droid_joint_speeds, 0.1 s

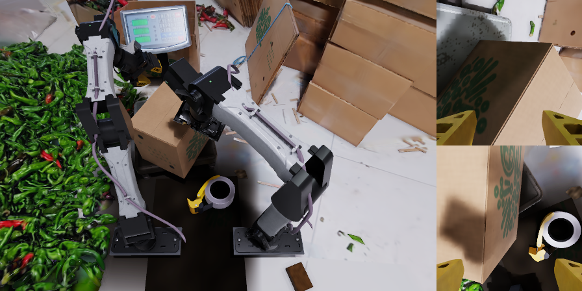R joints 45 85 95 -79 11 67, 247 16 361, 39 11 -92, -35 -90 -26, 69. L joints 12 131 143 -88 36 -12, 479 183 331, 32 -53 -78, 22 -76 61, 50. Camera -190 -34 934, 54 0 -84, 0 -100 0

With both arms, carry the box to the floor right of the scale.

[-0.64, 0.50, 0.53, -0.16, -0.53, -1.93, 0.26, 0.16, -0.40, -0.43, -0.21, -0.15, 1.24, 0.25]
